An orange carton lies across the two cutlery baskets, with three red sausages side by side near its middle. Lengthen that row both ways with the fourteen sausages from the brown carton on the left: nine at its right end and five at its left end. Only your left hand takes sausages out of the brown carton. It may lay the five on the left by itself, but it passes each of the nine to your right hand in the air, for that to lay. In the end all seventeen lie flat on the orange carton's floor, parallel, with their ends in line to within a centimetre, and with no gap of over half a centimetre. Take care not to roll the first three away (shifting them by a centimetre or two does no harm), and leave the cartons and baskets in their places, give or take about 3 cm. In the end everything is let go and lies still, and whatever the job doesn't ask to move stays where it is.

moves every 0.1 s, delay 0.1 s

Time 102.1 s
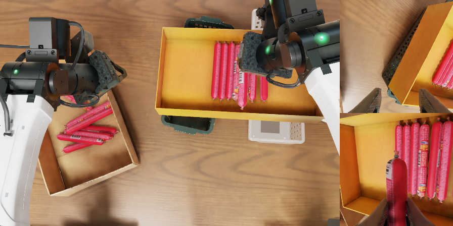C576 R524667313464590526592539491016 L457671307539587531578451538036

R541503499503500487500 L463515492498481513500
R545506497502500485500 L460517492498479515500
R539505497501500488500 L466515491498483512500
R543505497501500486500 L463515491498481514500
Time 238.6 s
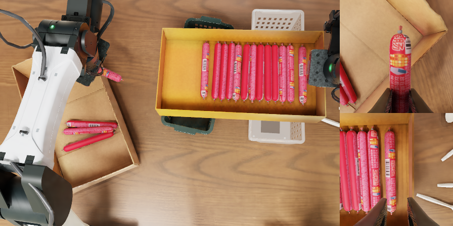C576 R564675310502594534600501491020 L437682320475594521547493588016

L534477494501529502500
L534476495501529502500
L535477495501529501500
L537475496502529500500
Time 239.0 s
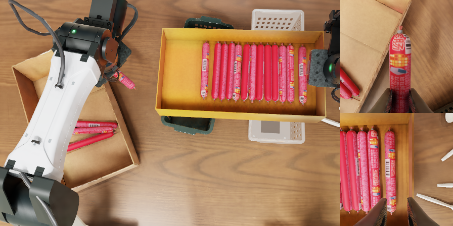C576 R564675310502594534600501491020 L448680319478594526569497572016

L538474498503529500500
L539473499503529499500
L539475498503529499500
L539479498503529499500
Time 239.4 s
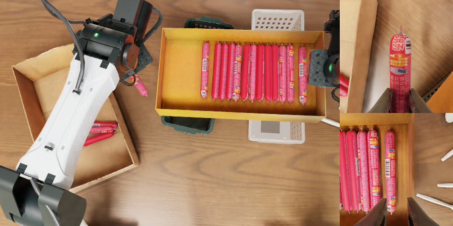C576 R564675310502594534600501491020 L460678318484594529586499550016

L539484498502529500500
L540486499502529499500
L540489501502528499500
L536493502501526499500
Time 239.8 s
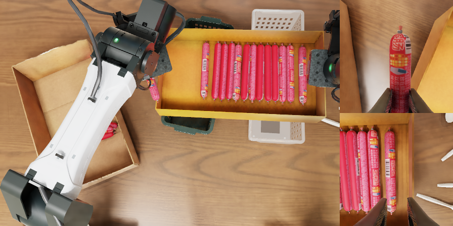C576 R564675310502594534600501491020 L472675317491594533597500525016

L529496502500522499500
L525498502500517499500
L522497502501513498500
L520496501501511498500
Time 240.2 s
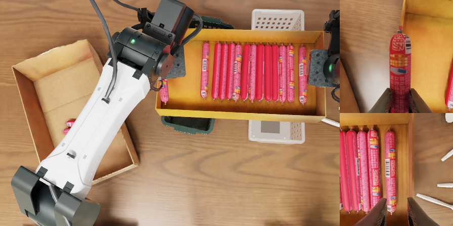C576 R564675310502594534600501491020 L481675317497594533600502506016

L518495501501509498500
L516494502501507498500
L514495502501506498500
L513496500500506498500
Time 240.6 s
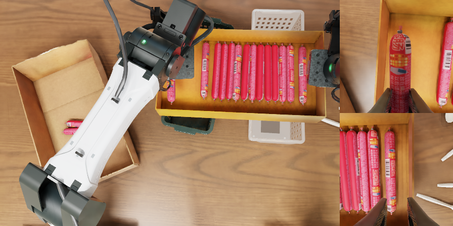C576 R564675310502594534600501491020 L485676317499594534600502499016

L512496499500506498500
L511496499500506498500
L508496499500505498500
L506496500500504498500
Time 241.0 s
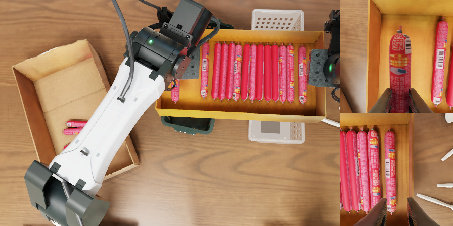C576 R564675310502594534600501491020 L488676317499594534600502496016

L505496500500503498500
L504495499500503498500
L504495499500503498500
L504495499500503498500
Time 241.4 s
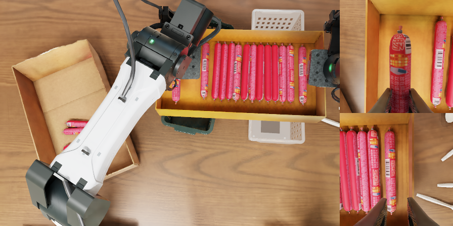C576 R564675310502594534600501491020 L488676317500594534600502496016

L504495499500503498500
L502497499
L501497499
L500498499
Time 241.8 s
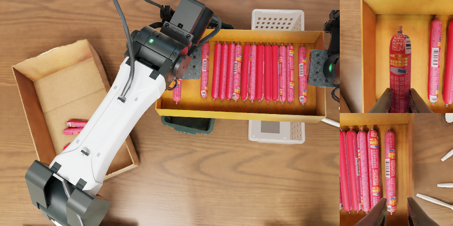C576 R564675310502594534600501491020 L489675317502594533600500493016

L500498500
L499498500
L499498500
L499498500
L499498500
L499498500
L499498500
L499498500
L499498500
L499498500
L499498500
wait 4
L510506508502500498500
L519515517504500497500
L521519518504500497500
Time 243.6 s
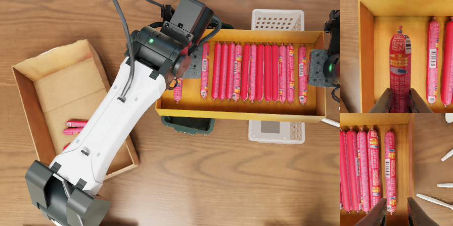C576 R564675310502594534600501491020 L491675318504593536600499493016

L519535513499500500500
L514546510495500503500
L511550508493499504500
L507544505494499504500
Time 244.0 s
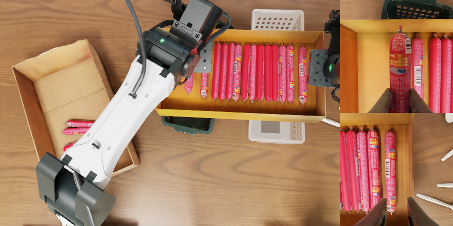C576 R564675310502594534600501491020 L496679323507592539600496491016

L506537504495499503500
L504532503495499503500
L503534501494499503500
L503534502495499503500
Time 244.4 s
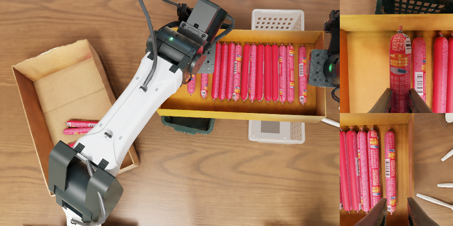C576 R564675310502594534600501491020 L497685324505593537600498491016

L503529502496499503500
L503528501496499503500
L503530500495499503500
L503531500495499503500
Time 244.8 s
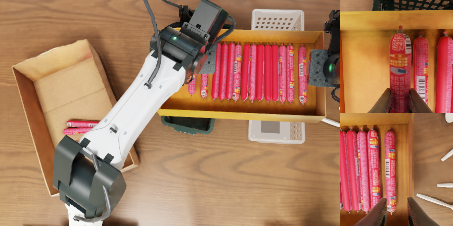C576 R564675310502594534600501491020 L498688324505593535600499491016

L504530501496499503500
L503526500496498502500
L503523500496498502500
L502522500497498502500
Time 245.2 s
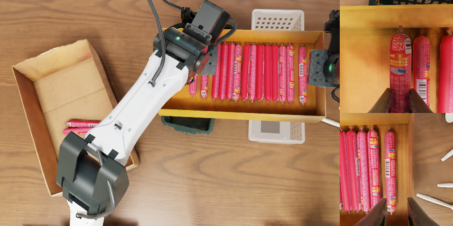C576 R564675310502594534600501491020 L498691325504594534600499490016

L502521500497499502500
L501520500497499502500
L501521499497499502500
L501518499497499502500
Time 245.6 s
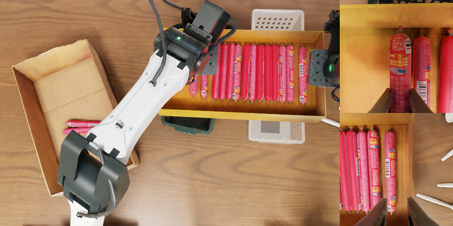C576 R564675310502594534600501491020 L498692325504594534600499491016

L500512498498499502500
L499506499
L498502499
L498501500
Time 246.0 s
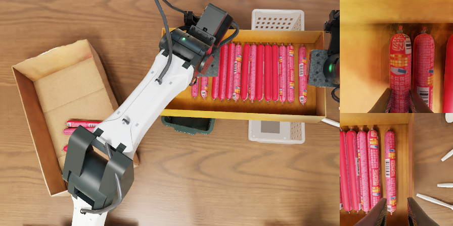C576 R564675310502594534600501491020 L499696325503595532600500491016

L498501499
hold
hold
hold
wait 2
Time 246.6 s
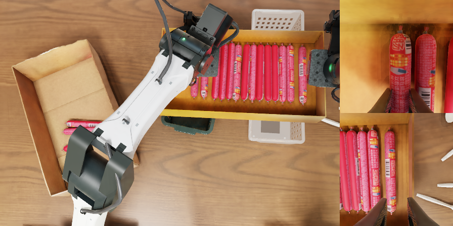C576 R564675310502594534600501491020 L499696325502595532600501492016

hold
hold
hold
L500499500500500500514
hold
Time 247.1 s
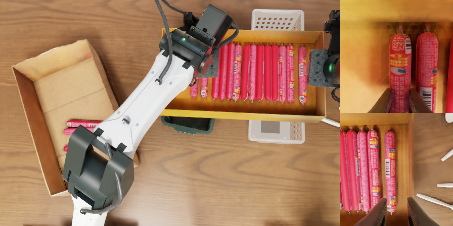C576 R564675310502594534600501491020 L499696324502595532600501492019

hold
L500499501500500500491
L500499501500500500491
L500499501500500499495
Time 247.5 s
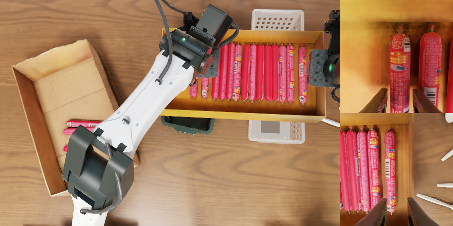C576 R564675310502594534600501491020 L499696324502595532600501492023

hold
hold
hold
L501501494498500501500
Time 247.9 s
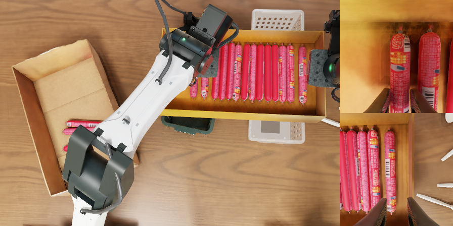C576 R564675310502594534600501491020 L499696324502595532600501492021

L502503487496500502500
L504502489497500501500
L508501494
L508500496
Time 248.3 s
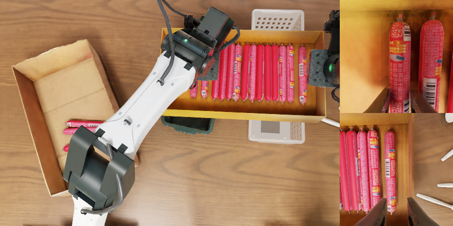C576 R564675310502594534600501491020 L499697322500596529600502492021

L508500498501500499500
L508498499
L509497499
L507490500503500498500
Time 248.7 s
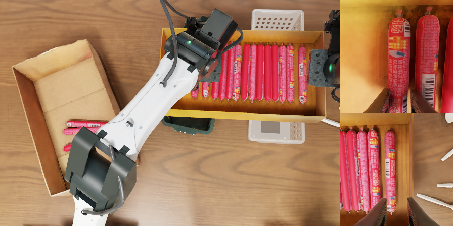C576 R564675310502594534600501491020 L500697321500596529600502491021

L506483501505500497500
L504468501507499496500
L504454500509499495500
L501439498508493494500
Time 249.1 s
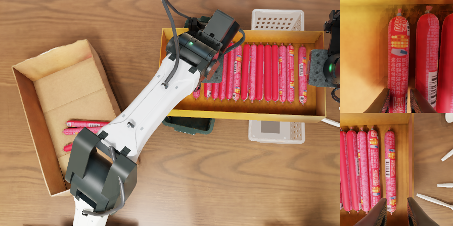C576 R564675310502594534600501491020 L501696321501595530600502492021

L499428497507487495500
L488433501507480494500
L478444502508476493500
L465463500506474494500
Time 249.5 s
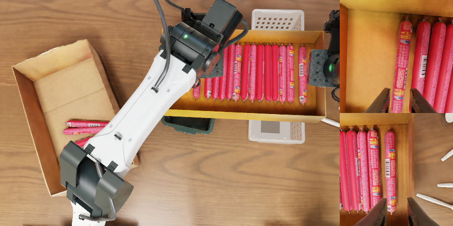C576 R564675310502594534600501491020 L499681318499595531600500503021

L456471501505472495500
L463478501504478496500
L461485498503478497500
L459490495502478498500
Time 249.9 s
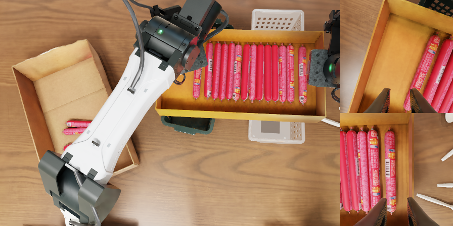C576 R564675310502594534600501491020 L489675319495595532596496527021

L466489496502482498500
L463487495503480498500
L460489491502478498500
L466490492502482498500
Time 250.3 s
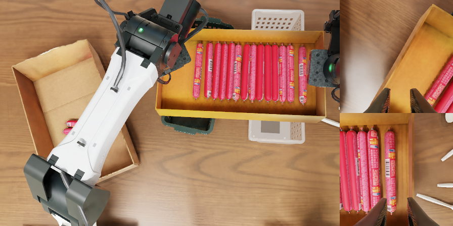C576 R564675310502594534600501491020 L479676318490595529589496544021

L463491489502480498500
L462494484502479498500
L469493487503482499500
L469494485504480499500
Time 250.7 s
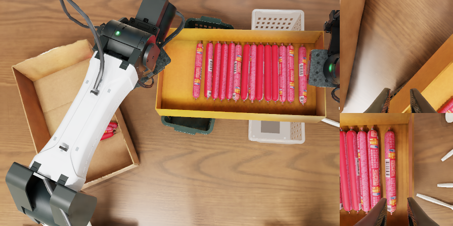C576 R564675310502594534600501491020 L468677314486596524579496561021

L467497481504478498500
L472497484503482499500
L470497484503480499500
L469500480503478499500
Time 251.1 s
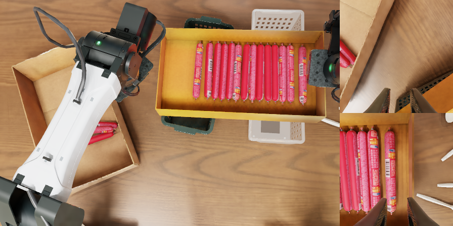C576 R564675310502594534600501491020 L459678309482596521566496575021

L473499483503482499500
L471498482504480499500
L469500480504478499500
L474500483503482499500
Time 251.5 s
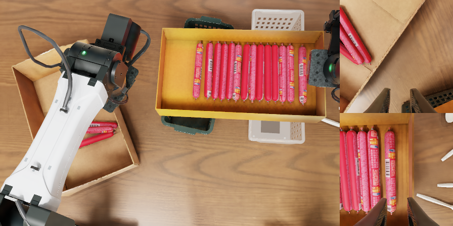C576 R564675310502594534600501491020 L451681303480597516551497586021

L472500483504480499500
L470502480504479499500
L474501482503482500500
L474501483503482500500
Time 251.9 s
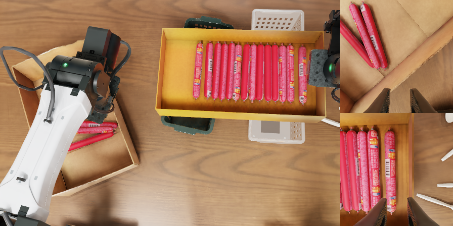C576 R564675310502594534600501491020 L442683297478597511533497594021

L475502483503482500500
L474502481502482499500
L478500484503485500500
L482500487503488500500
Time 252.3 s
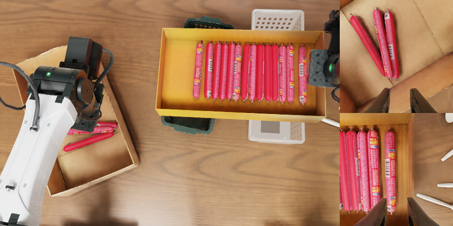C576 R564675310502594534600501491020 L435685292476597507516497599021

L485500489503490500500
L486499491503492500500
L488498492503493500500
L490498493503494500500
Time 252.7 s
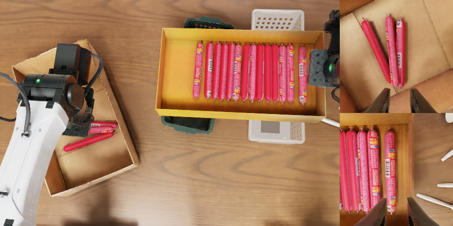C576 R564675310502594534600501491020 L431686289476597505507497600021

L491499493503495500500
L490499493502495500500
L491498493502495500500
L493498495502496500500
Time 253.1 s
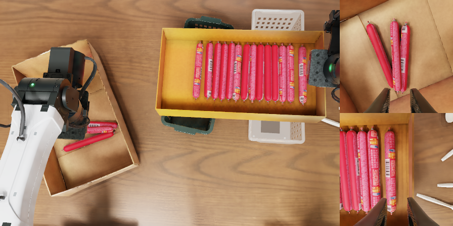C576 R564675310502594534600501491020 L428687287476597504503497600021

L496497496502497500500
L497497497502498500500
L497497497502498500500
L497497497
L497497497
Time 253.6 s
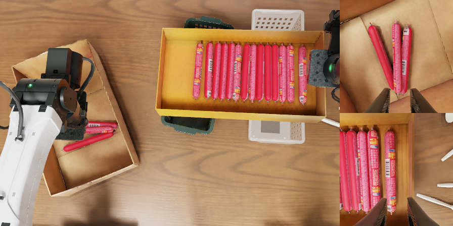C576 R564675310502594534600501491020 L427687287476597503501497600021

L498497498
L499498499
hold
hold
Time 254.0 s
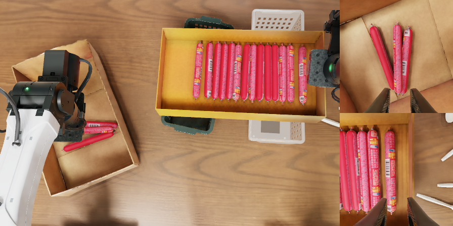C576 R564675310502594534600501491020 L427686286476597505500495600021

hold
L494514502495500500505
L489528503490501500505
L486538503486501500500
L486544502483503500500
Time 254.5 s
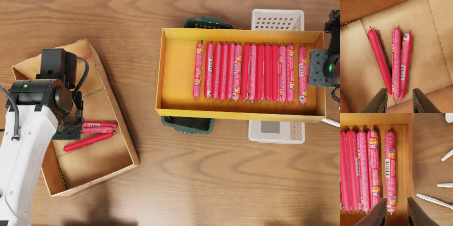C576 R564675310502594534600501491020 L424690287475597501497498600025

L487541501485504500500
L489536501487504500500
L491528501490504501500
L493524500491504501500
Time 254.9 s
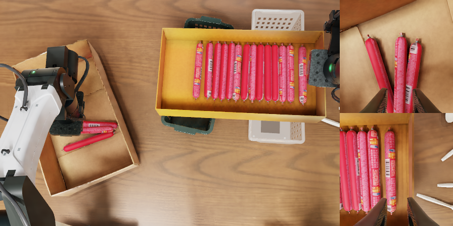C576 R564675310502594534600501491020 L421702288476596489497511599025

L495521500493503501500
L496519500493503501500
L497514499494503501500
L497513498494503501500
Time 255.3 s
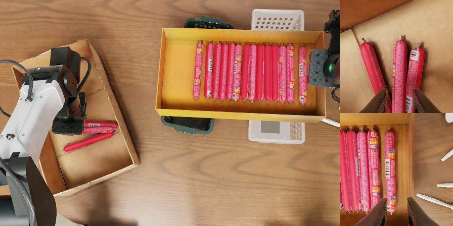C576 R564675310502594534600501491020 L420707288476596484498516599025

L497513498494503501500
L498515497493502500500
L498516496493502500500
L499515497493502500500
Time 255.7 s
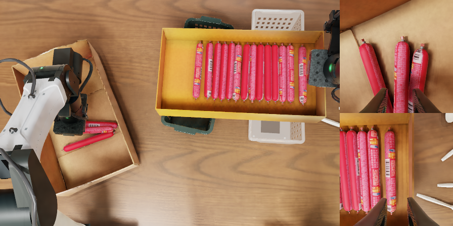C576 R564675310502594534600501491020 L420709287476595481498519598025

L499512498495503500500
L499510499496503500500
L499507499496503500500
L499507498496502500500
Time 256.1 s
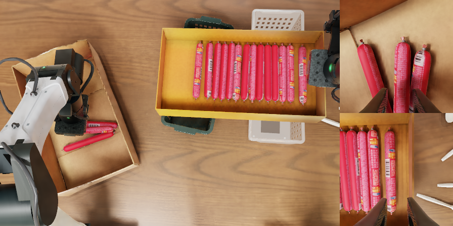C576 R564675310502594534600501491020 L420711287476595480498520598025

L499507499496502501500
L499505500497502501500
L499502501
L499499503
